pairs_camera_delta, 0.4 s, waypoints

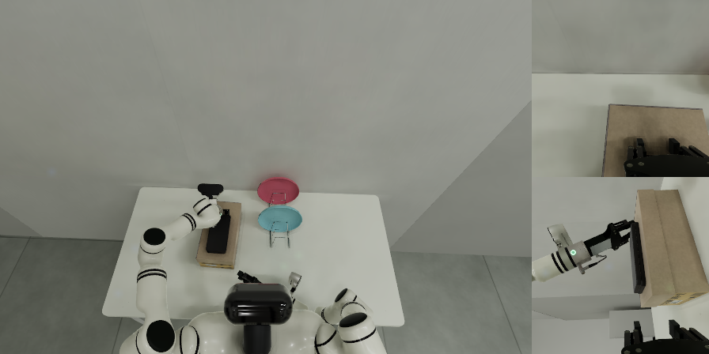R -93 385 1173, -87 -42 27, -1 57 82, 41. L -196 153 1319, 1 13 99, 100 2 -1, 37. Camera 1300, 2 -57 -82

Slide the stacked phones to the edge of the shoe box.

R: position x=+0 y=+0 z=+0 rotation rx=+0.0 ry=+0.1 rz=+0.0 grip=-1 | L: position x=-22 y=+40 z=-26 rotation rx=+0.2 ry=-7.0 rz=-8.7 grip=-1
